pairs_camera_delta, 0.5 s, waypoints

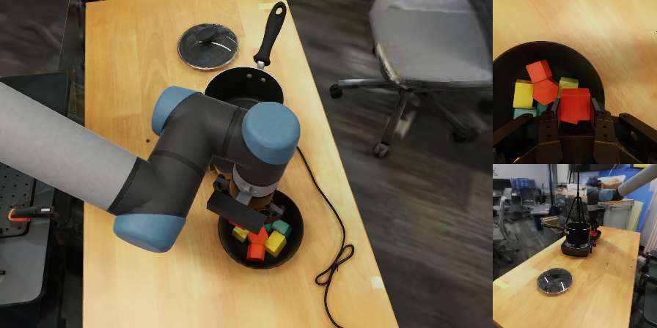R -7 95 735, -14 49 86, -89 -45 11, 34. Camera 795, 0 -46 -89

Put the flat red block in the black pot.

position x=-16 y=-161 z=-77 rotation rx=+5.3 ry=-3.5 rz=-16.5 grip=-34
